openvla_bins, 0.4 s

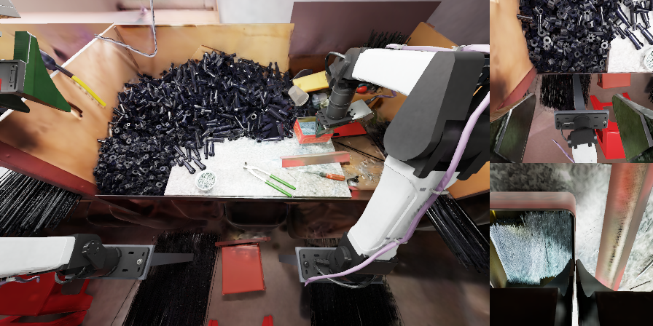R 278 -108 568, 24 48 84, 10 85 -51, 2. L -406 -117 303, 4 6 100, 100 1 -4, 87. Camera 505, -1 -52 -86

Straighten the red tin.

128 133 136 122 127 127 0 128 128 128 128 128 128 255
